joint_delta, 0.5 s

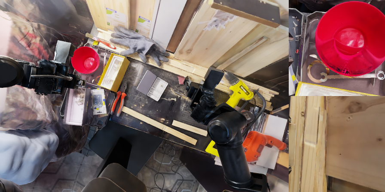R joints -41 -23 58 -91 -81 48 -48, 503 -8 84, 56 22 -80, 37 -93 0, 64. L joints -48 110 -90 -134 133 24 44, 169 409 115, 4 3 -100, 41 -91 -1, 25. Camera 291 137 718, 1 0 -100, 61 -79 1

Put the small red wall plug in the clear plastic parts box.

R500500500500500500500489 L505468502532510508503493
